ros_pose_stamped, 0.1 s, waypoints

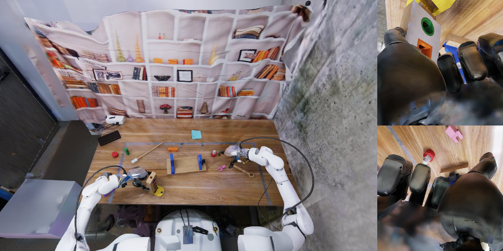R 513 -242 187, -17 30 -94, -87 -50 0, 90, tips 31 -116 241, 31 -225 240, 36 -146 143, 59 -145 137, 72 -151 119. L 395 246 119, -24 -43 -87, 91 -42 -4, 65, tips -50 138 227, -54 222 224, -21 159 126, 2 160 127, 18 171 111. Camera -65 37 1289, 62 -3 -78, -2 -100 2
right_pose: {position: {x: 0.5133, y: -0.2424, z: 0.1874}, orientation: {x: -0.853, y: 0.492, z: 0.151, w: 0.089}}
right_gripper: {position: 0.0901}
right_thumb: {thumb_x: 0.0314, thumb_y: -0.1158, thumb_z: 0.2415}
right_index: {index_x: 0.0306, index_y: -0.2251, index_z: 0.2402}
right_middle: {middle_x: 0.0360, middle_y: -0.1458, middle_z: 0.1428}
right_ring: {ring_x: 0.0594, ring_y: -0.1454, ring_z: 0.1375}
right_little: {little_x: 0.0718, little_y: -0.1511, little_z: 0.1186}
left_pose: {position: {x: 0.3949, y: 0.2464, z: 0.1191}, orientation: {x: 0.811, y: 0.526, z: -0.225, w: 0.121}}
left_gripper: {position: 0.0655}
left_thumb: {thumb_x: -0.0505, thumb_y: 0.1378, thumb_z: 0.2268}
left_index: {index_x: -0.0537, index_y: 0.2221, index_z: 0.2238}
left_middle: {middle_x: -0.0207, middle_y: 0.1595, middle_z: 0.1264}
left_ring: {ring_x: 0.0018, ring_y: 0.1600, ring_z: 0.1266}
left_little: {little_x: 0.0181, little_y: 0.1714, little_z: 0.1111}

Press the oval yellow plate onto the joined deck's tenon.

right_pose: {position: {x: 0.5136, y: -0.2430, z: 0.1874}, orientation: {x: -0.853, y: 0.492, z: 0.151, w: 0.090}}
right_gripper: {position: 0.0917}
right_thumb: {thumb_x: 0.0316, thumb_y: -0.1163, thumb_z: 0.2416}
right_index: {index_x: 0.0309, index_y: -0.2243, index_z: 0.2403}
right_middle: {middle_x: 0.0359, middle_y: -0.1459, middle_z: 0.1427}
left_pose: {position: {x: 0.3982, y: 0.2451, z: 0.1154}, orientation: {x: 0.812, y: 0.526, z: -0.219, w: 0.124}}
left_gripper: {position: 0.0232}
left_thumb: {thumb_x: -0.0505, thumb_y: 0.1377, thumb_z: 0.2268}
left_index: {index_x: -0.0536, index_y: 0.2220, index_z: 0.2238}
